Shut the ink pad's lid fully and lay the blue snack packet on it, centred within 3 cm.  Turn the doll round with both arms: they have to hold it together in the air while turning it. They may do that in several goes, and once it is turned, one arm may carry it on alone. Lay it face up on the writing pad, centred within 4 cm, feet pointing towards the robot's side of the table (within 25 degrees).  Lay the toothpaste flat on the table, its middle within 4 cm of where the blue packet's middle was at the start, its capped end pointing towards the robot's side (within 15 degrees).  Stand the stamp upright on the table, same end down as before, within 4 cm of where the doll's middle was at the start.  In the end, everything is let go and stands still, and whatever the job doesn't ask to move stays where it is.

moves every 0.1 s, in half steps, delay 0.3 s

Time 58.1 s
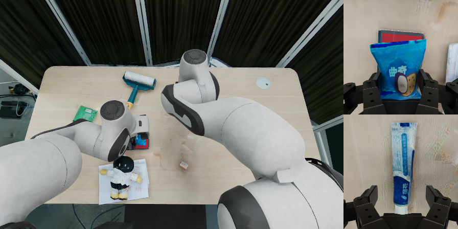C568 R517702343500600500491500400068e546583242 L458712304500600500512500401047e435566228

R500528500
R500558500
R499566502
R497582505
R494586511
R493580512 L501516503
R494574515 L502534505
R494562515 L502544505
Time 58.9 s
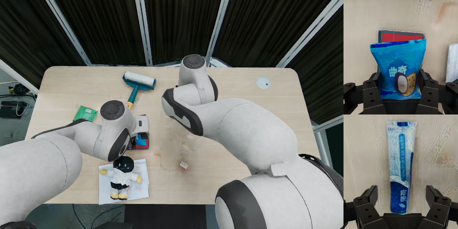C568 R518709342500600498491498400068e546586245 L458712304500600500512500401047e435566228

R495550518 L501548507
R494538519 L499542506
R494530519 L496534507
R494522519 L496524507
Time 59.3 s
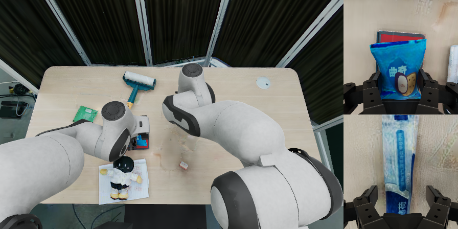C568 R518720341500600498491498400068e545591248 L459715304501600499512499401047e435567231

R495518518 L496516507
R495514518 L496510507
R495510518 L496510507
R495510518504498500460 L494510506504502505529
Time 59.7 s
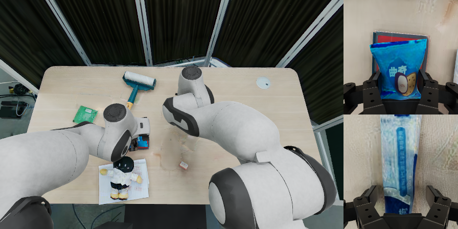C568 R517723342500600498491498400068e545593250 L459720304502600498513498401047e435570235

R495510518504498500460 L495510504503502504529
R496510516504500500460 L495510504503502504529
R496510516504500502460 L495510504503502504522
R497512514504500502460 L497508505504502505510
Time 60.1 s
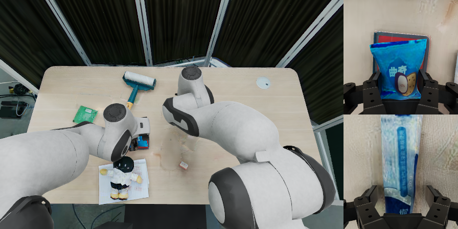C568 R517723342500600498491498400059e545593250 L459720304502600498513498401050e435570235

R497512514504500502460 L496504507504502505500
R497512514504500502460 L495502504
R497512514
R497512514
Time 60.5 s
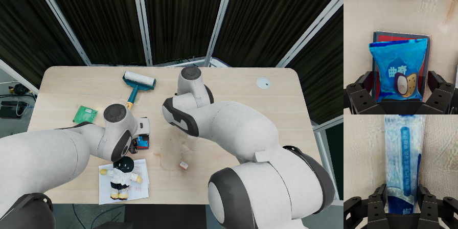C568 R517723342501600498491498400041e544593250 L459721305502600499513498401076e435571236

R497512514
R496510511
R498512508
R497486501 L503482499
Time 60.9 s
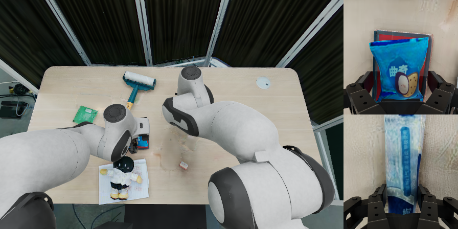C568 R517723343500600499491499400041e544593250 L459721305502600499512499401076e435571236

R498462495 L503462499
R508442486500484500490 L498424499
R516424475500470500490 L494386499
R523426467500458500490 L480368498
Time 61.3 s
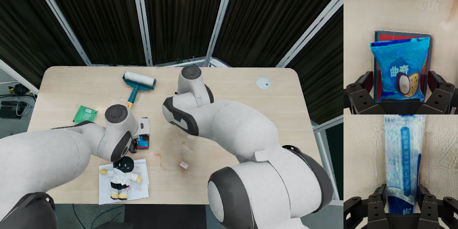C568 R517723344500600500491500400041e544594250 L459721305500600500512500401076e436570236

R530436455497454501490 L469362499
R533450445496458500490 L463378496
R533464440494458499490 L448400499496500495507
R531472440496456500490 L438420505496500495507
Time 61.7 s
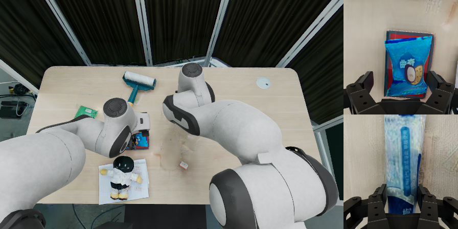C568 R518719345500600502503502400041e545592249 L458711308498600501512501401076e435567230

R527474442496458500490 L436434508494502494506
R527474442497452501490 L434440512494502494500
R530472441497448501490 L436440513495502493500
R534472439499442502490 L459452505495502493500
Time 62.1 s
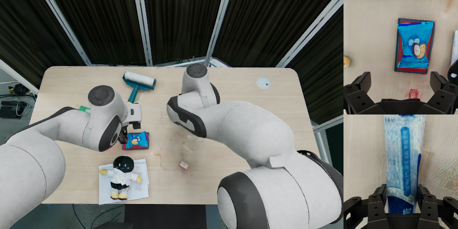C568 R522717342501600501522501402041e548589247 L450697311497600502513503401082e433563220

R537472438499440502490 L481462494495502493500
R538472436499440502490 L498474483495502493500
R538472436499440502490 L508480477495502493500
R538472436500438500490 L508482477495502493500
